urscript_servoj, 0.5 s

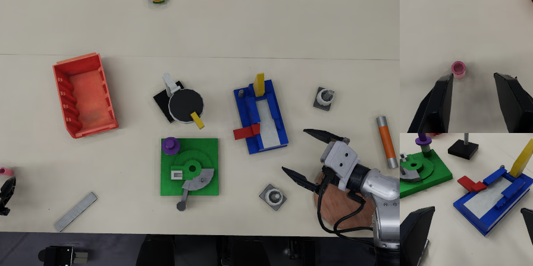R joints -5 -48 -7 -12 27 21 59, 278 -155 101, 47 78 -41, 86 -51 1, 83. L joints 13 56 38 17 -25 35 -53, 215 433 59, 73 -7 -68, -6 -100 4, 38. Camera 146 33 851, 21 0 -98, 2 -100 0
servoj([-0.0957, -0.8314, -0.1244, -0.2009, 0.4649, 0.3685, 1.0277]) # right
rq_move(0) # right
servoj([0.2222, 0.9815, 0.6689, 0.3033, -0.4386, 0.6057, -0.9188]) # left
rq_move(136) # left

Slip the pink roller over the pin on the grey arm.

servoj([0.2094, 0.9910, 0.6674, 0.3490, -0.4256, 0.5942, -0.9045]) # left
rq_move(139) # left
